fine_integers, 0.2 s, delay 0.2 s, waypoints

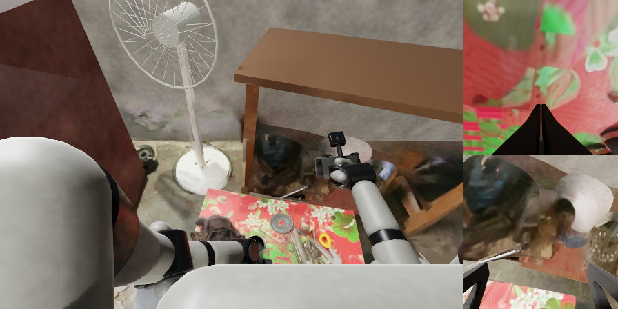R 597 -286 259, 75 -14 -65, -1 -98 21, 89. L 313 -10 13, 12 -2 -99, 22 98 0, 2. Base. Camera 64 62 861, 69 0 -72, 0 -100 0
59701,-28620,25871,26827,1180,12105,8931,31344,-981,1317,3318,30047,-183,177,0,0,0

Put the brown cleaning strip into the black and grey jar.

59750,-28346,25835,26923,1143,12094,8931,31432,-1414,1429,3400,30088,-252,0,0,0,0
